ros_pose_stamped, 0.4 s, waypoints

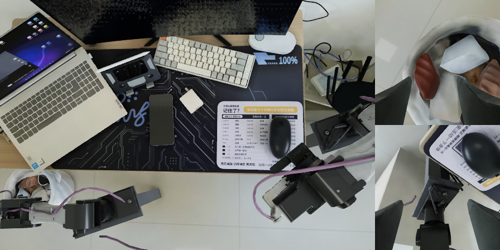R -70 -200 877, 3 -1 -100, 94 35 2, 86. L 122 937 337, -8 69 -72, 98 19 7, 61. Camera -4 7 1724, 17 6 -98, -32 -94 -12
right_pose: {position: {x: -0.0697, y: -0.1996, z: 0.8769}, orientation: {x: 0.571, y: 0.821, z: 0.004, w: 0.013}}
right_gripper: {position: 0.0859}
left_pose: {position: {x: 0.1222, y: 0.9372, z: 0.3368}, orientation: {x: -0.580, y: -0.722, z: -0.265, w: 0.268}}
left_gripper: {position: 0.0609}

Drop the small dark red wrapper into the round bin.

right_pose: {position: {x: -0.0695, y: -0.1995, z: 0.8769}, orientation: {x: 0.571, y: 0.821, z: 0.005, w: 0.012}}
right_gripper: {position: 0.0867}
left_pose: {position: {x: 0.1246, y: 0.9421, z: 0.3422}, orientation: {x: -0.578, y: -0.721, z: -0.270, w: 0.270}}
left_gripper: {position: 0.0607}
